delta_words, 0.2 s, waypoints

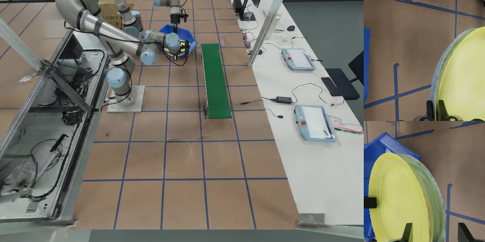R -57 750 998, 0 75 66, 0 66 -75, 54. L -61 769 1181, 0 75 -66, 0 -66 -75, 9. Camera 967, -1 87 50, 100 2 0

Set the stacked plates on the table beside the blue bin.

R up 13 near 12 open 24 L tipaway 0 close 8
